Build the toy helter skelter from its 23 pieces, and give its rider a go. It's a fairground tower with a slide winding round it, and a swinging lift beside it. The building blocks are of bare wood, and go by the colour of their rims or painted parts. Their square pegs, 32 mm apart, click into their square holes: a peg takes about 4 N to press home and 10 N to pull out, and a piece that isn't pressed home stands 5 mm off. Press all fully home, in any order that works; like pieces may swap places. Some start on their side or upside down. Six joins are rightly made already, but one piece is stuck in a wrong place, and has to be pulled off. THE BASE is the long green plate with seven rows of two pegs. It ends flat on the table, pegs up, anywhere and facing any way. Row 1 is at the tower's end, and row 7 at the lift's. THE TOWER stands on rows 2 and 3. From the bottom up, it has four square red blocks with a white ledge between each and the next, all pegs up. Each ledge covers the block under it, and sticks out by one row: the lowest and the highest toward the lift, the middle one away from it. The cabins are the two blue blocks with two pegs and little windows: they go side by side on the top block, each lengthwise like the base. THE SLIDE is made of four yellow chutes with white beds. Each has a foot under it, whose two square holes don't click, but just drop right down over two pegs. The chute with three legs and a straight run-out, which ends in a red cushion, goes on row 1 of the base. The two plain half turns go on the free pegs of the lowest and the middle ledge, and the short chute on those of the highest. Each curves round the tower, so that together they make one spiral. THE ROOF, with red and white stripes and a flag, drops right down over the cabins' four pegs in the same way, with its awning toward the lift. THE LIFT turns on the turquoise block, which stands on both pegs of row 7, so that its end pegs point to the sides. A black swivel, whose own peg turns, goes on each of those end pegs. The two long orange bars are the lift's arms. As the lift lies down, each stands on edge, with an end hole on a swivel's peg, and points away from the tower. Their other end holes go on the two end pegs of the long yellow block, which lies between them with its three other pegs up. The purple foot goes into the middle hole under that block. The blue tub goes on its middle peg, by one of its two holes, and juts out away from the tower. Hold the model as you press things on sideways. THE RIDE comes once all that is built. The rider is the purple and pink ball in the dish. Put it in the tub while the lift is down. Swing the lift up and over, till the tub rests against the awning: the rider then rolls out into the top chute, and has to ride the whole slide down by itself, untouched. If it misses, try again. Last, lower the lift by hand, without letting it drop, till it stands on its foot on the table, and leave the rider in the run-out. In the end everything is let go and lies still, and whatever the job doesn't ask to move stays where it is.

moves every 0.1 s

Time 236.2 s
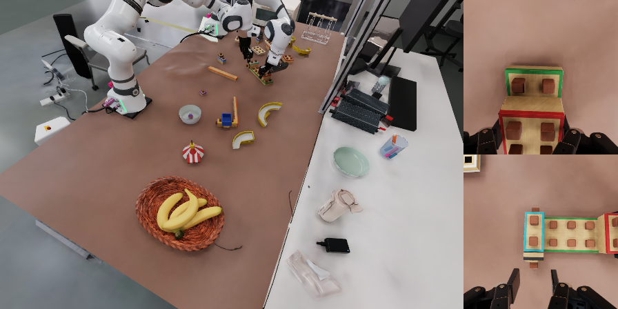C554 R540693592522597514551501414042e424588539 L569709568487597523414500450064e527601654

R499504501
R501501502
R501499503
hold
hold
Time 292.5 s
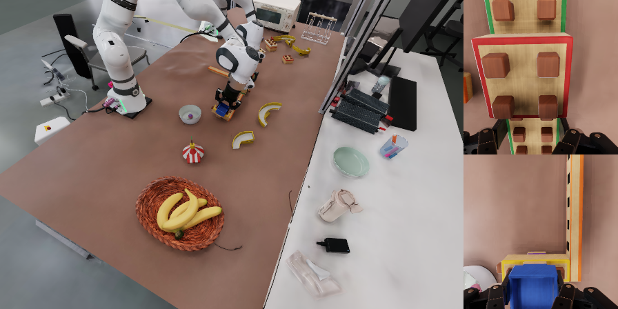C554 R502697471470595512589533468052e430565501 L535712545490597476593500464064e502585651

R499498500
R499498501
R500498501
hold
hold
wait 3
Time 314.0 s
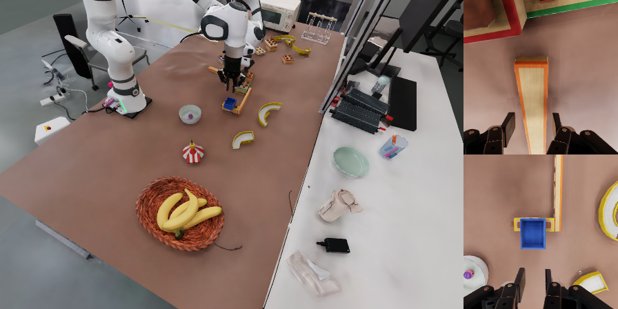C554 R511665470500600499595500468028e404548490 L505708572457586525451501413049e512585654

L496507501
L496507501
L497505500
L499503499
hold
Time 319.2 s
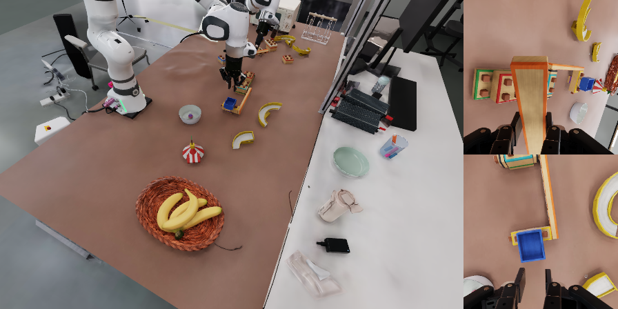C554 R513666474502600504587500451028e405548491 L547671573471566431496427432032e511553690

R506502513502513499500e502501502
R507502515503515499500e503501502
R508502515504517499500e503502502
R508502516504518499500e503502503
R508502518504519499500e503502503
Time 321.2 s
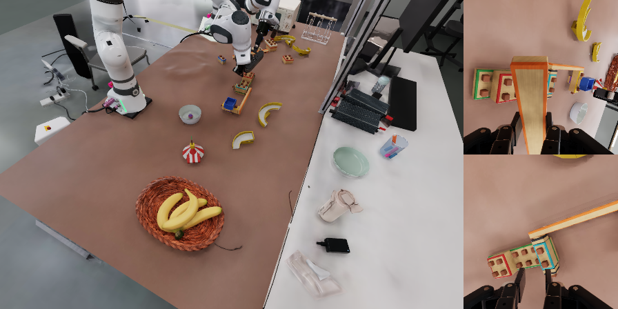C554 R529672519517592535434537434028e415553495 L547671573471566431496427432032e511553690

R508501523511527509500e505503500
R508500522511527509500e505503499
R508499523511527510500e504502499
R506500524512527511500e504502499
R507500522512526511500e505503499
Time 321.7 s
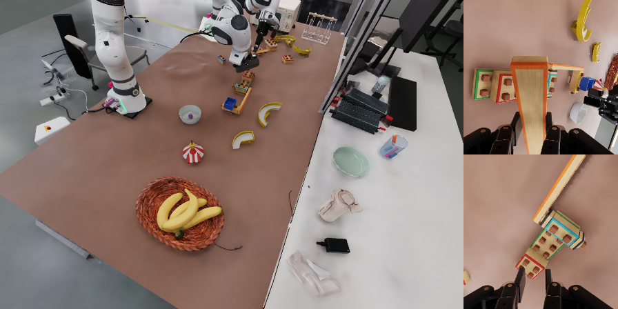C554 R533672531520587545406529484028e418555495 L547671573471566431496427432032e511553690

R507499520512526511500e505503499
R506498520512525512500e504502499
R506498520512524512500e504502498
R506498519512523512500e504503498
R505497518511523513500e504502498
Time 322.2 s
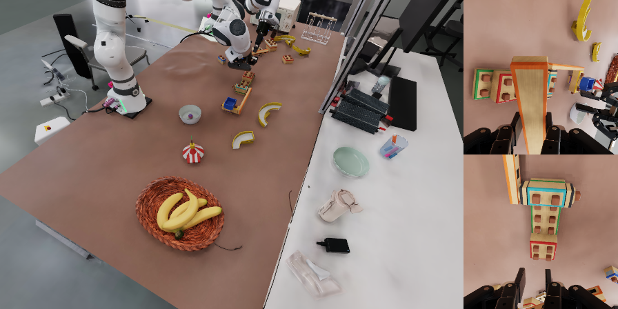C554 R535672540523582553405507529028e420556494 L547671573471566431496427432032e511553690

R504497518511522513500e503502498
R504496517511521512500e503502498
R504497515512520512500e504502498
R504497514511519513500e504502498
R504496514511517512500e504502498
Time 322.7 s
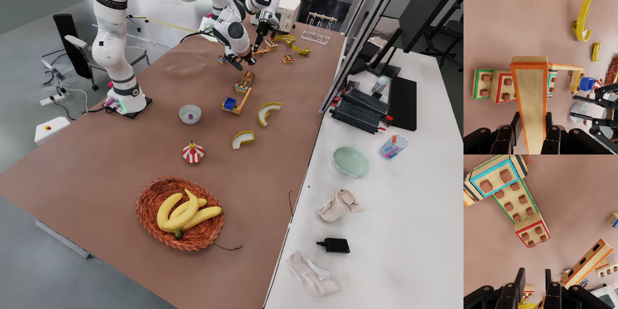C554 R537671549525575561428472564028e422558493 L547671573471566431496427432032e511553690

R503496514510516511500e503502498
R503496512510516511500e502501498
R502496511509514511500e502501498
R502496511508513510500e502501498
R502497509507512509500e502501498
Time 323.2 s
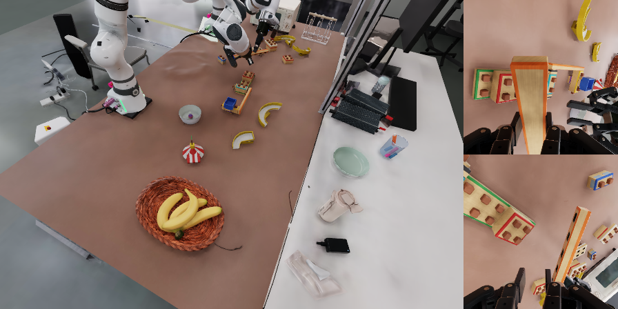C554 R538669554528570566456448573028e424558492 L547671573471566431496427432032e511553690

R502497508507510508500e502501498
R502497508506509507500e502501498
R501497506505507507500e501501498
R501497506504506506500e500500499
R500497504504505504500e500500500
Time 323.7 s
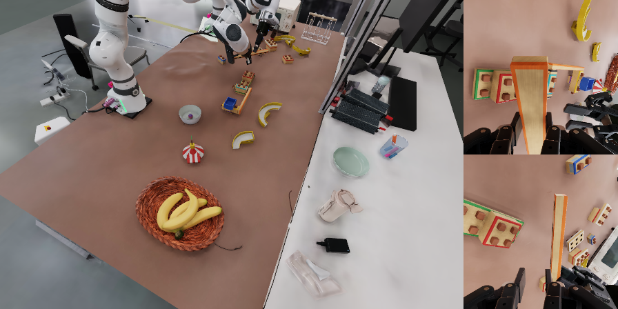C554 R539668558529567569474436573028e424559491 L547671573471566431496427432032e511553690

R500498503503503502500e500500499
R500499502501502501500e500500500
Re500500500
hold
hold
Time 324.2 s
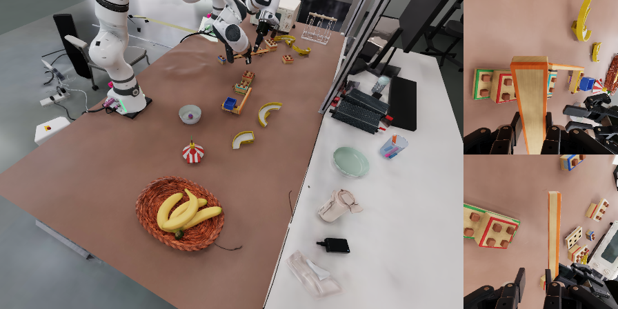C554 R539668558530566569477435572028e425559491 L547671573471566431496427432032e511553690

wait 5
R501500514501499500504
R502500525
R503501529502500500500
R502502514
R503505507
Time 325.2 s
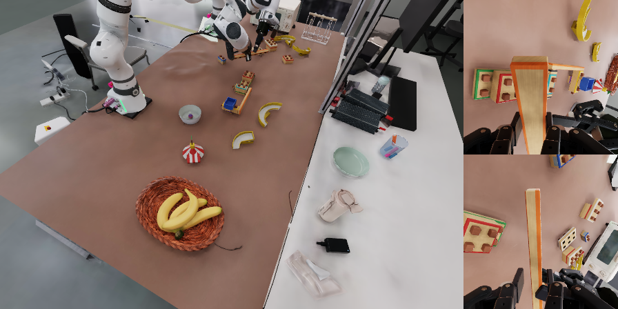C554 R539668567529565570477433571032e427561494 L547671573471566431496427432032e511553690

R504507507
R505509512
R504507510
R504504507
R503504505
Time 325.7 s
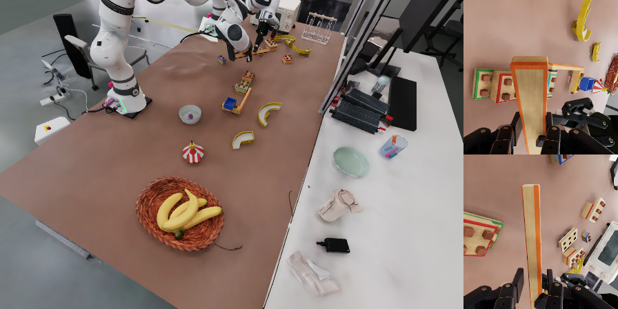C554 R541671571529565571477433571032e430564495 L547671573471566431496427432032e511553690

R503505505
R502506506
R503504506
R502502504
hold
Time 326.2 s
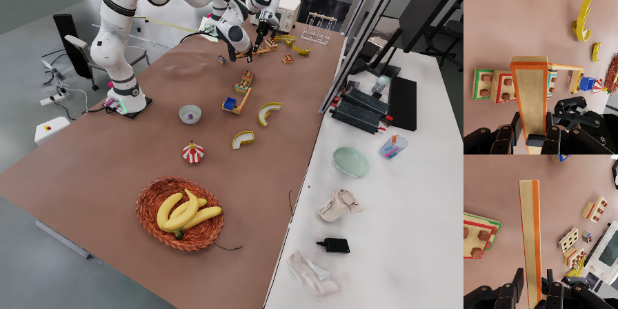C554 R542673574529565571477433571032e432566496 L547671573471566431496427432032e511553690

hold
hold
R500500500500500500468
R500500500500500500468
R500500500500500500471
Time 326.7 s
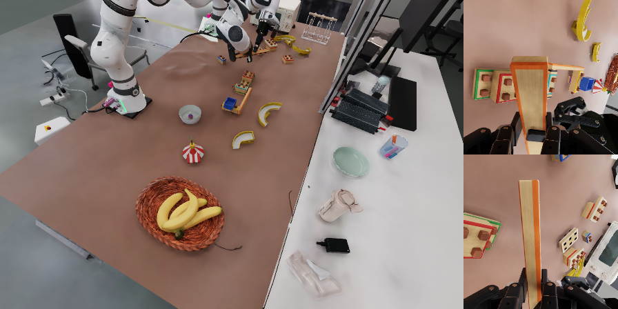C554 R542673574529564571477433571018e432566496 L547671573471566431496427432032e511553690

R500500500500500500481
R500500500500500500484
R500500500500500500484
R500500499500500500484 L500500500500500500514
L500500501500500500511
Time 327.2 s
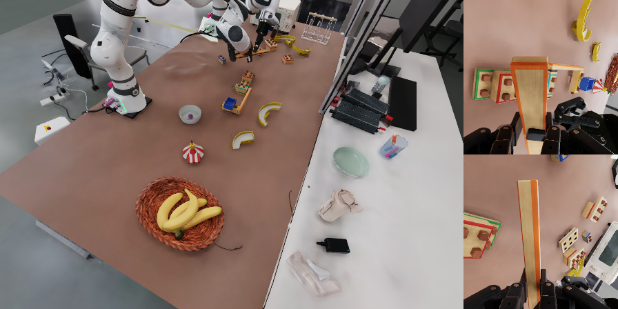C554 R542673574529565571477433571016e432566496 L547671573471566431496427432034e511553691

L500500500500500500511
L500500500500500500505
L504492509
L508484518
L510477524
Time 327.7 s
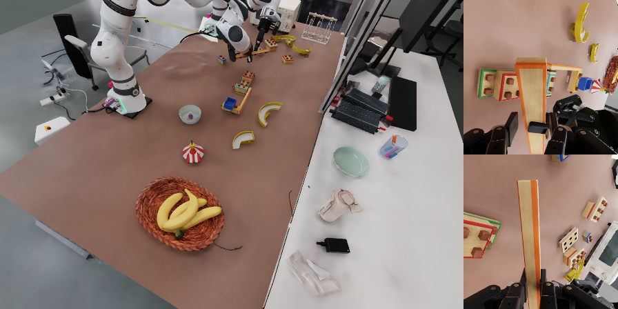C554 R542673573529565571477433571016e432566496 L549666578471566431496427432043e510551694

L508479524
L504490512
L501498504
L499503498
L500501498
